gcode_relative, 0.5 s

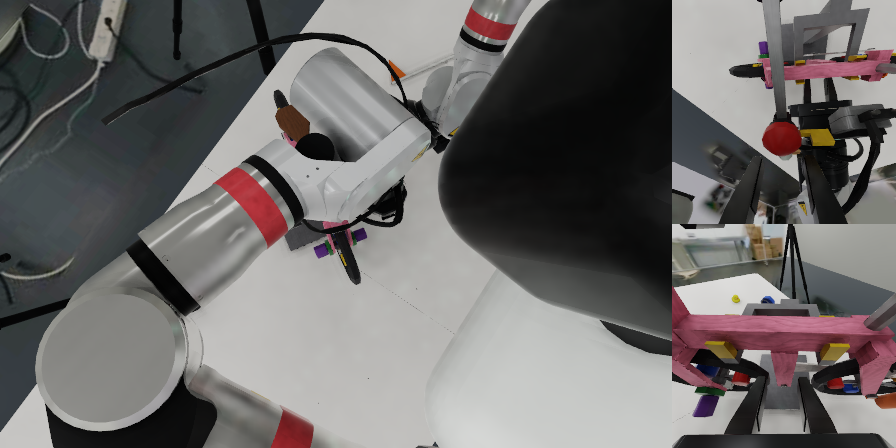R 307 -60 173, 44 74 -51, 86 -51 0, 32. L 229 -57 321, -2 -2 -100, 83 -55 -1, 41. Camera 187 109 928, 9 -13 -99, -82 -57 0

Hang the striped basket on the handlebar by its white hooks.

T1 G91 G1 X-46.3 Y-114.9 Z-8.1 A-6.7 B2.2 C20.3 S31.4
T2 G91 G1 X40.8 Y65.1 Z24.9 A3.1 B11.5 C27.9 S41.0
